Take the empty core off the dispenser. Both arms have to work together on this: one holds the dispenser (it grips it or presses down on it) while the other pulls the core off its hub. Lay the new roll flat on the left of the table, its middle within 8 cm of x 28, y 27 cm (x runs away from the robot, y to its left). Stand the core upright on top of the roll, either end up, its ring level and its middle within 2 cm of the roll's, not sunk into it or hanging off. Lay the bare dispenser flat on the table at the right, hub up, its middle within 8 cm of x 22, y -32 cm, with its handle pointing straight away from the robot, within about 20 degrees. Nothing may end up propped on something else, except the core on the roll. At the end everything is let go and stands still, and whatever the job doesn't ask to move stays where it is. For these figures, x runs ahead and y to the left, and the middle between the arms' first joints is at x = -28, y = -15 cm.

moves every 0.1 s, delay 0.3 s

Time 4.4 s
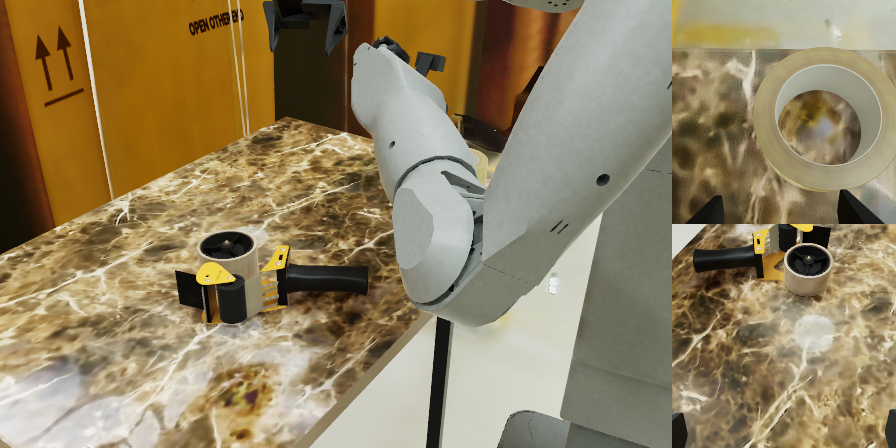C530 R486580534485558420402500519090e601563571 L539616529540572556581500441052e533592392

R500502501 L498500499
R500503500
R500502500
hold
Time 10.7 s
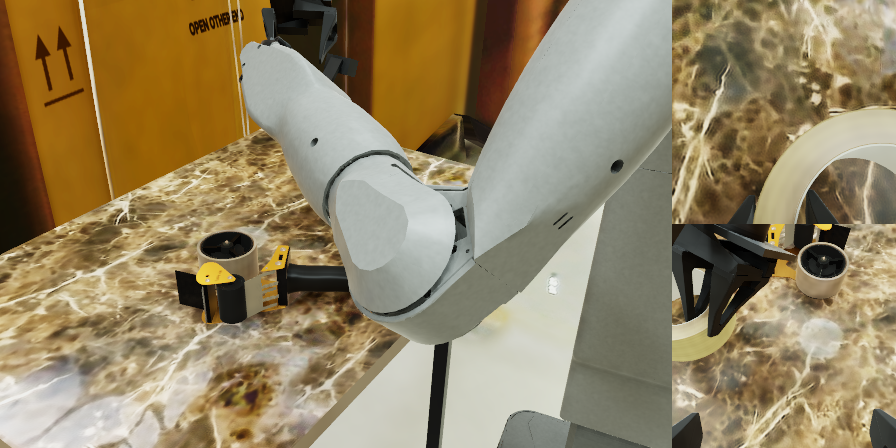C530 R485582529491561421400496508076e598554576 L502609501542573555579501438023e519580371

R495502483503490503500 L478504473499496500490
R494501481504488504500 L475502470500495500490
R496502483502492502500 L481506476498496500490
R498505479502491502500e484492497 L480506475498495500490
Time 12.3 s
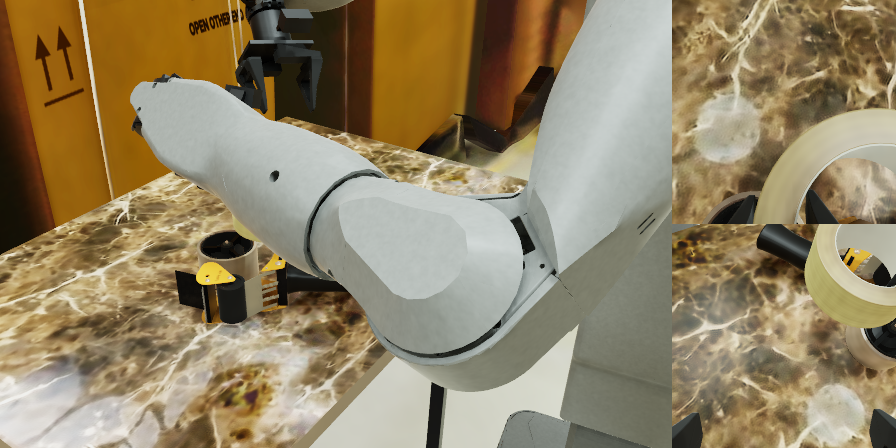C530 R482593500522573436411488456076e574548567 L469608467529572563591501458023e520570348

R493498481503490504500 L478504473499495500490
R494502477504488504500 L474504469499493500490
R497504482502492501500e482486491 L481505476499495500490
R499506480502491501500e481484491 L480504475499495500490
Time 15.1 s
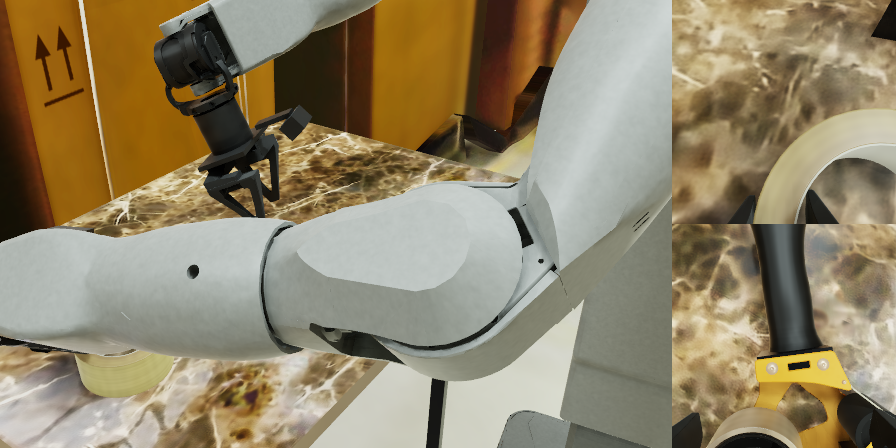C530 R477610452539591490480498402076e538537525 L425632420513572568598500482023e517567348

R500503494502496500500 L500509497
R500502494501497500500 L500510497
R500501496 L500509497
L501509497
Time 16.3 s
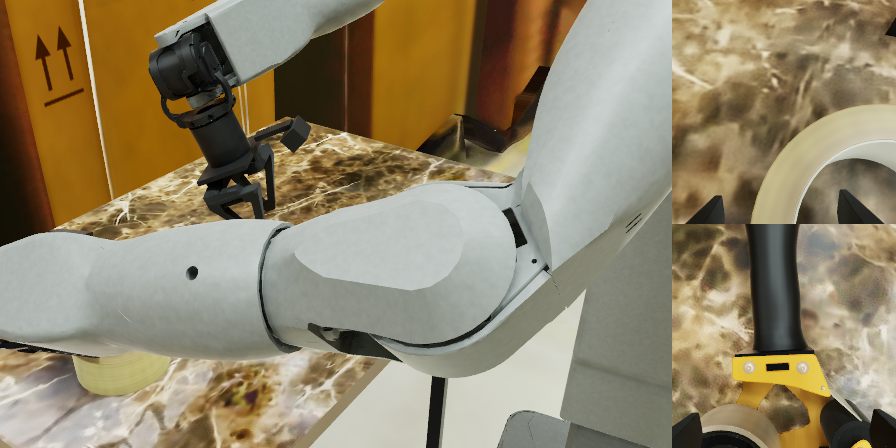C530 R476611448539592495488500401076e536537519 L424633421511572568598501482051e517568349

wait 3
R510509501500499499500 L500486497
R520519501500498497500 L500471496
R516516501 L498475496
R519519499499499497500 L498469496500498502539
R521520498499498497500 L503464497500495502539
R525523498499497497500 L510459498500495501525
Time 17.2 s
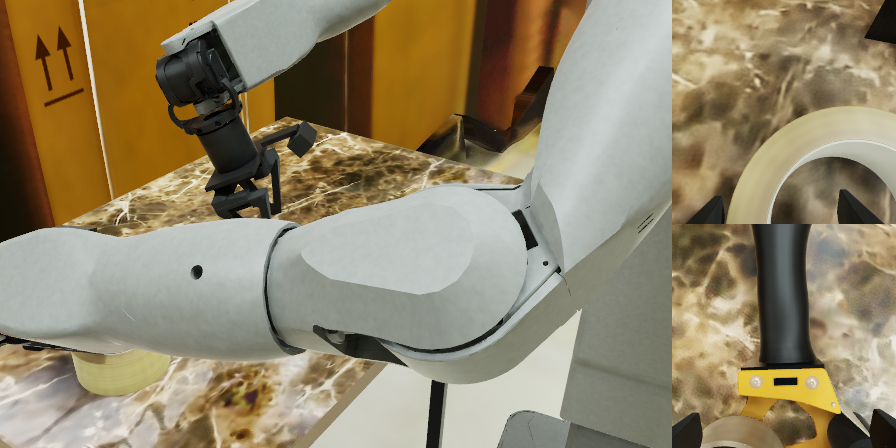C530 R480615450540592497489501401076e537539520 L426630420513573567598499482051e518567346

R522528500499498497500e513524501 L515473495498492501506
R515520500e511521500 L515487497498492501500
R514521498 L522496498498491499500
R507512499 L520496500498492499500
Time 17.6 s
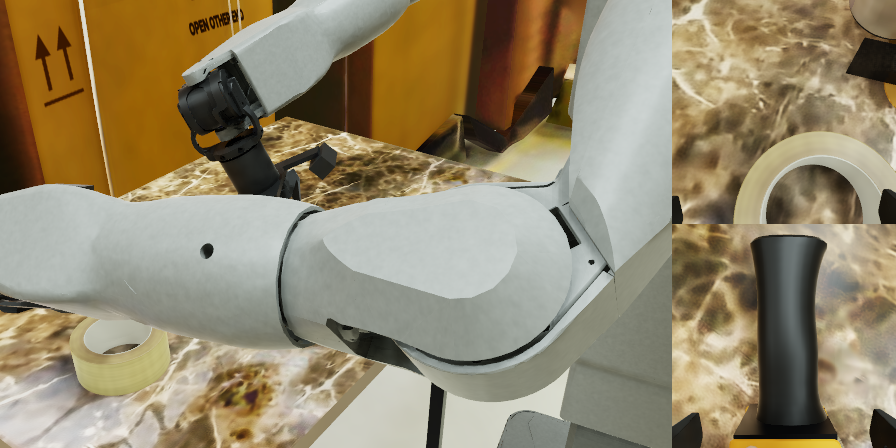C530 R487623449543590498492501400076e540544521 L428617419508573568599500489089e521563338

R502506499 L516498501499495500500
R503511500 L515495501499493500500
R503510500 L513493501499492501500
R506516499e507514495 L520494500498491500500
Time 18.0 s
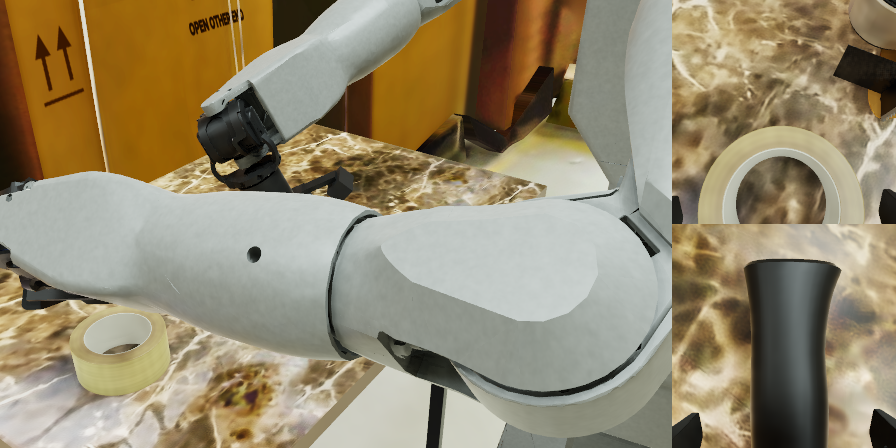C530 R492630449545589497493501400076e543550521 L435615418500576566600499501089e529561329

R505512498e507513495 L520497501498492500500
R505509497 L516499501499495499500
R503503499 L516497502499493500500
L514495502499492500500
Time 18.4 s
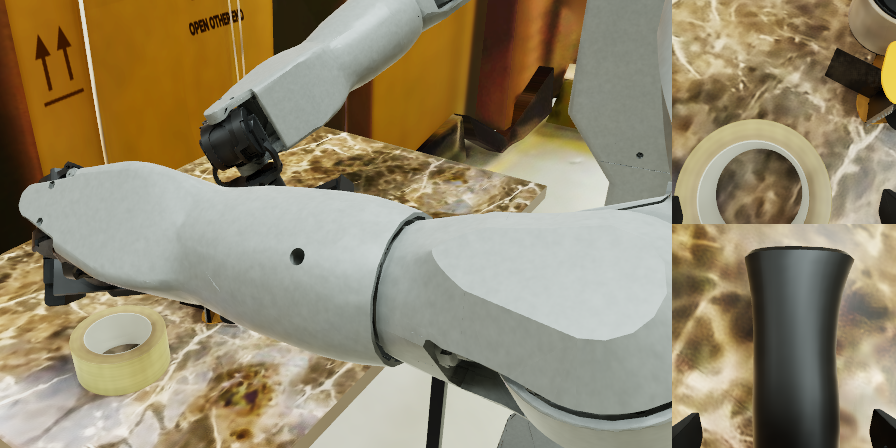C530 R492633449544590497492501400076e544552521 L440613417492577563599500514089e534560324

R498498500 L526493503498489500500
R498498501 L522498504498492499500
L526498504499490499500
L527496503499489500500
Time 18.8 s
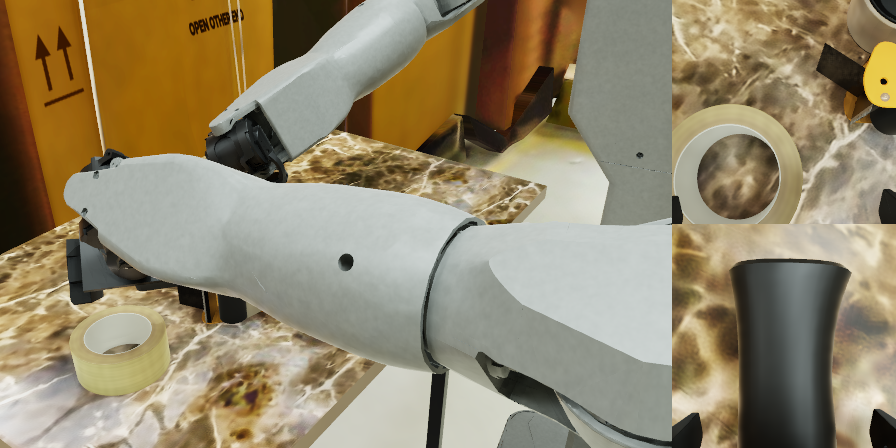C530 R494636448545589496492500400076e546555520 L445612416485579559597501525089e541561321

R500500500500500500460 L518497502499492500500e519505496
R500500500500500500460 L512501505e506500498
R500500500500500500460 L501499503
R501500500500500500460 L492493499
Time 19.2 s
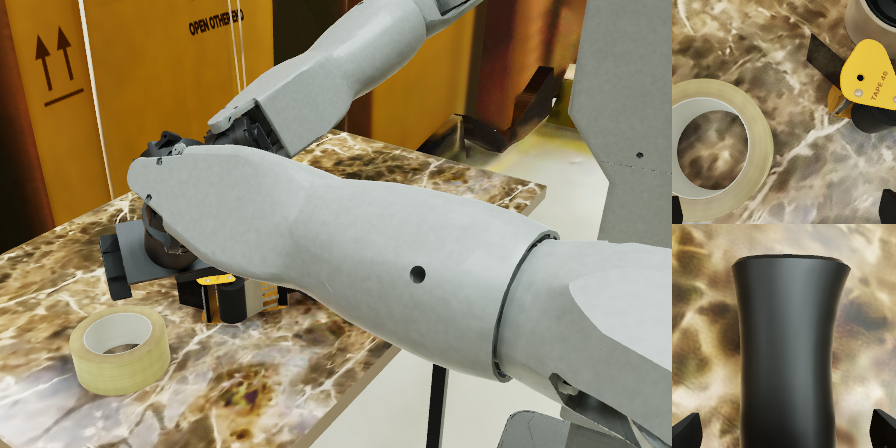C530 R493635448545589496492500400070e545554520 L453610416476581554592502538089e550563319

R501500500500500500460 L494494501
R500501500500500500460 L495495501
R500492502500502500490 L496496501
R500484501500503500490 L498497501
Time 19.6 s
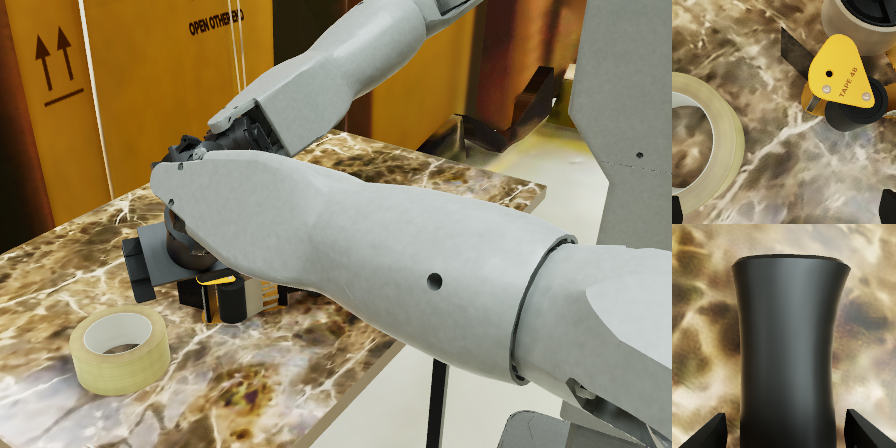C530 R493635448545589497492500400053e546554520 L457612417478581554592499539089e552564318

R499483502 L499498500
R495483503500508501490 Le496492495
R496485504500514501490 Le495490494
R498488503499517500490
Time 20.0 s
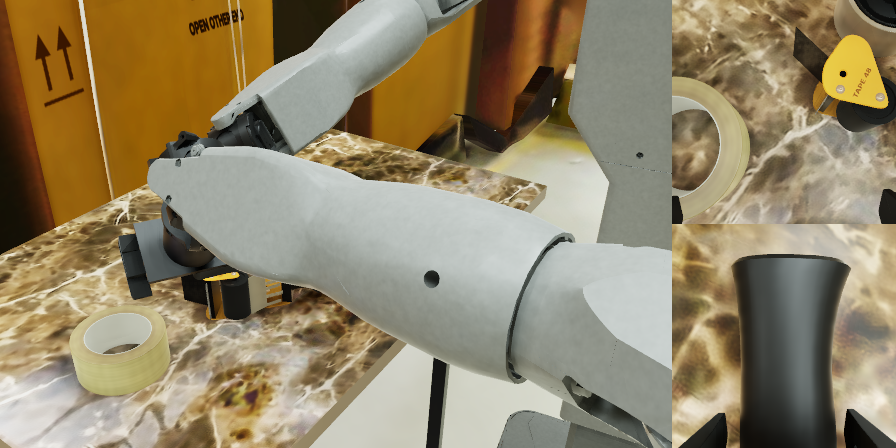C530 R495634449546589496491501400053e546554522 L456611417477581554592500539089e551564318

R499492504499516500490
R499495504500510500490
R500495504499510500490 L501501501
R499494502499514500490 Le494489494
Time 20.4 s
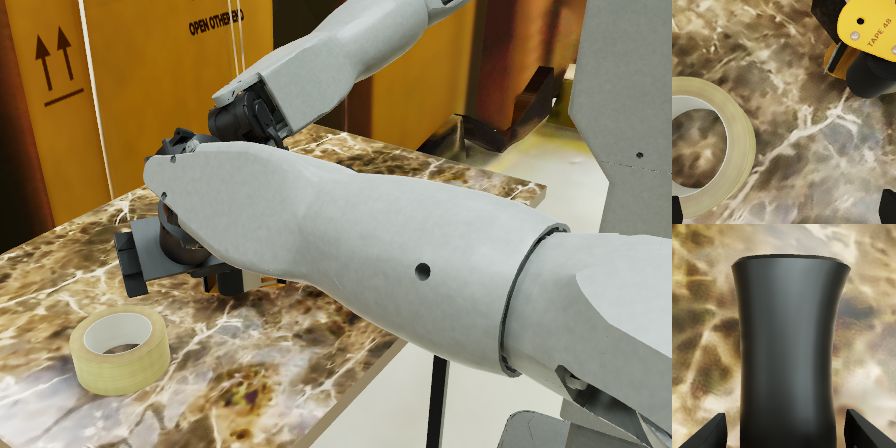C530 R494629451544589490475501403053e547553527 L455610417477581554592501539089e550561317

R499493498499511501490 Le493487493
R499494501499508501490
R499494500499509501490 L497498498
R498494499499506500490
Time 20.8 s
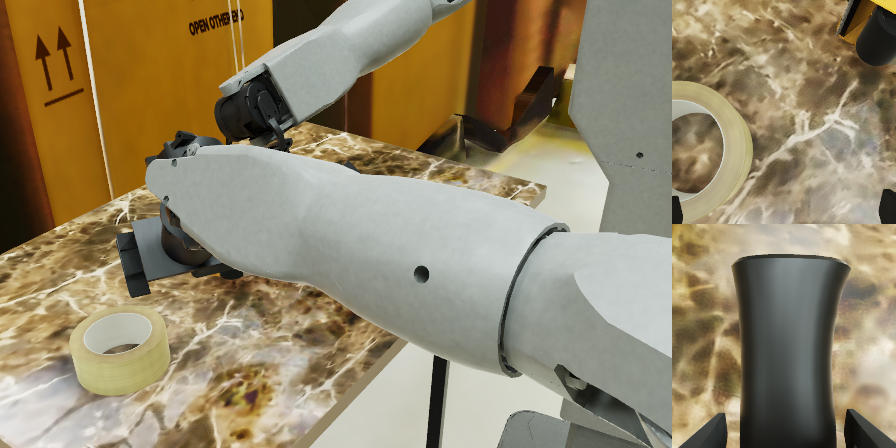C530 R494629454542589482458502409053e550553533 L455610418477580555592500540089e550561317

R498496499 L502502501e497493496
R498497497 Le497494496
R499496496
R499496495
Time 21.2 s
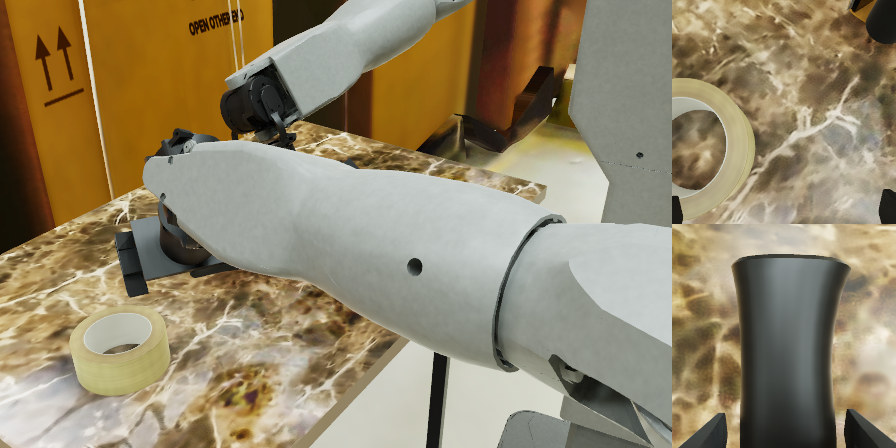C530 R494628455539589478448502415053e552554536 L455610417477581554592500539089e548558315

R499496496
R499497497
R499498499
hold
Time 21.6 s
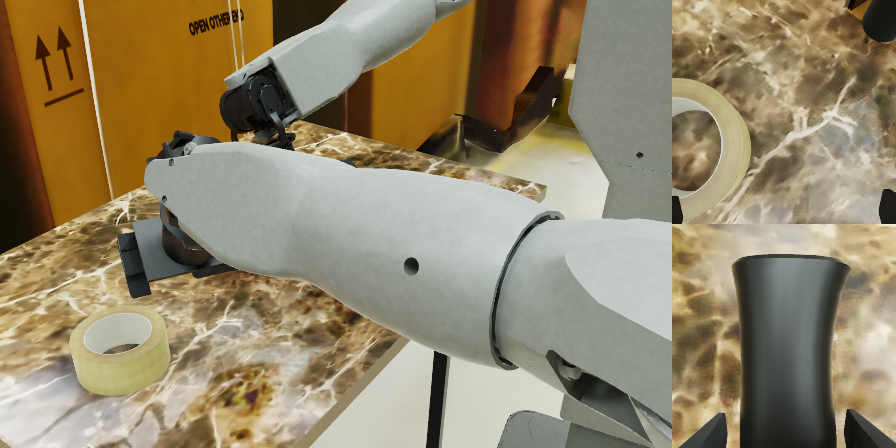C530 R494628455539589478448502415053e552554536 L456611418477581554592500539089e548557315

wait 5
R503500508500506500490
R504500517500511500490
R507500527500517500490
R509503539501520499490 Le495491496
